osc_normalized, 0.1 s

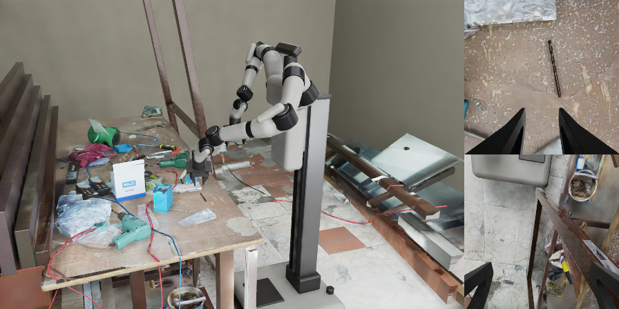R 157 -215 135, -1 0 -100, 99 12 -1, 89. L 436 86 86, -7 -29 -95, -98 21 0, 31. Camera 897 1687 820, -33 -88 -34, -93 36 0

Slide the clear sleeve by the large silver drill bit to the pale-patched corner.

[0.000, 0.000, 0.000, 0.000, 0.000, 0.000, -0.98, 0.015, 0.089, -0.019, 0.034, -0.013, 0.002, 0.44]
